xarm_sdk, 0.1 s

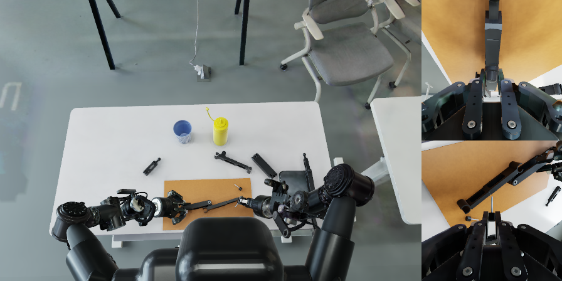R 287 -111 126, 30 48 -82, 11 84 53, 12. L 285 101 36, 15 -66 -74, 97 22 -1, 20. Camera 34 -2 1272, 41 1 -91, 0 -100 -1
right.set_servo_cartesian([287.5, -111.5, 126.5, 146.9, 11.7, 165.0])
right.set_gripper_position(119)
left.set_servo_cartesian([284.6, 101.1, 36.2, -179.5, 42.4, 103.3])
left.set_gripper_position(195)

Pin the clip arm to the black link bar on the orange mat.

right.set_servo_cartesian([289.9, -72.4, 123.7, 150.8, 29.5, 184.0])
right.set_gripper_position(0)
left.set_gripper_position(72)
